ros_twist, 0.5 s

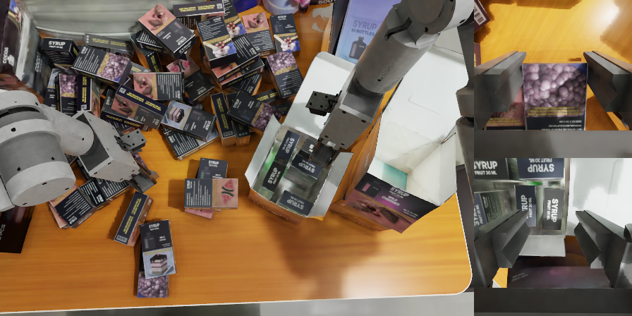R 545 -245 149, -1 0 -100, 88 -47 -1, 43. L 546 78 26, 11 -18 -98, -84 -54 0, 51. Camera 353 -82 728, 28 -3 -96, -2 -100 2

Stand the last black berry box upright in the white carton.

right_twist: {linear: {x: 0.001, y: 0.000, z: 0.040}, angular: {x: 0.00, y: 0.00, z: -0.01}}
right_gripper: {position: 0.049}
left_twist: {linear: {x: 0.000, y: 0.003, z: 0.045}, angular: {x: 0.11, y: -0.12, z: -0.23}}
left_gripper: {position: 0.044}
